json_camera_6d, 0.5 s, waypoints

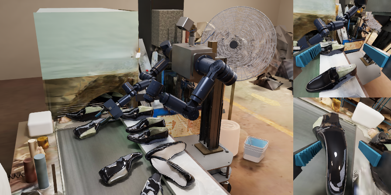R -338 156 1897, -78 60 -19, -57 -55 62, 78. L 17 -10 1700, 1 -4 100, 100 -7 -2, 92. Camera 836, 0 -94 -34
{"right": {"position": [-0.338, 0.156, 1.897], "rotation": [-0.265, -0.587, -0.765, -0.566, -0.548, 0.616], "gripper": 0.078}, "left": {"position": [0.017, -0.010, 1.700], "rotation": [-0.073, -0.997, -0.040, 0.997, -0.073, -0.018], "gripper": 0.092}}

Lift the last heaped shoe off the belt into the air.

{"right": {"position": [-0.345, 0.186, 1.905], "rotation": [-0.263, -0.589, -0.764, -0.565, -0.548, 0.617], "gripper": 0.076}, "left": {"position": [0.017, -0.010, 1.700], "rotation": [-0.075, -0.996, -0.039, 0.997, -0.074, -0.016], "gripper": 0.092}}
